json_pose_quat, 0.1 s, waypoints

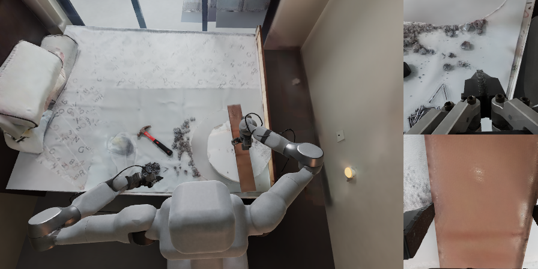R 452 -273 153, 1 1 -100, -6 100 1, 96. L 244 249 197, 19 -60 -78, -95 -30 0, 0. Camera 31 -10 1487, 36 0 -93, -5 -100 -2
{"right": {"position": [0.452, -0.273, 0.153], "rotation": [0.003, -0.029, 1.000, 0.003], "gripper": 0.096}, "left": {"position": [0.244, 0.249, 0.197], "rotation": [0.196, 0.761, -0.557, 0.268], "gripper": 0.000}}

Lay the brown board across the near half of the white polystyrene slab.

{"right": {"position": [0.453, -0.320, 0.153], "rotation": [0.002, -0.180, 0.984, -0.002], "gripper": 0.080}, "left": {"position": [0.244, 0.248, 0.197], "rotation": [0.194, 0.762, -0.557, 0.266]}}
